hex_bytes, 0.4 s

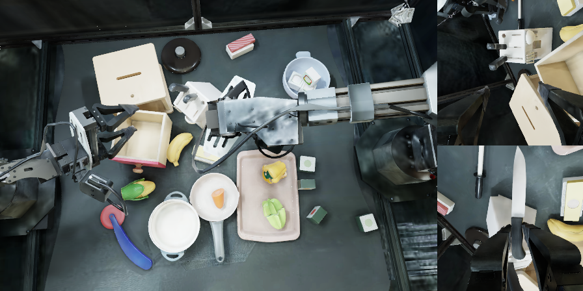R 19 582 213, 1 94 33, -41 31 -86, 11. L -170 533 185, 74 43 52, -30 90 -31, 60. Camera 714, 1 97 24, 100 -1 0

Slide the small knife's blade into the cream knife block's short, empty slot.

68E85A5FA9794BB877FFF80080080080080080001F
